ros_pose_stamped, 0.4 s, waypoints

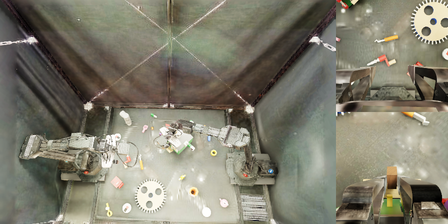R 113 21 87, -35 36 -87, 71 70 0, 14. L 4 254 273, 1 -29 -96, -100 -1 0, 51. Camera -223 0 1250, 44 0 -90, 2 -100 1
right_pose: {position: {x: 0.1133, y: 0.0205, z: 0.0868}, orientation: {x: -0.371, y: -0.892, z: -0.100, w: 0.240}}
right_gripper: {position: 0.0137}
left_pose: {position: {x: 0.0043, y: 0.2540, z: 0.2729}, orientation: {x: 0.703, y: -0.696, z: 0.105, w: 0.102}}
left_gripper: {position: 0.0508}

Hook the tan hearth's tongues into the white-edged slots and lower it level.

right_pose: {position: {x: 0.1144, y: 0.0199, z: 0.0900}, orientation: {x: -0.371, y: -0.891, z: -0.101, w: 0.240}}
right_gripper: {position: 0.0000}
left_pose: {position: {x: 0.0043, y: 0.2537, z: 0.2730}, orientation: {x: 0.703, y: -0.696, z: 0.105, w: 0.102}}
left_gripper: {position: 0.0498}
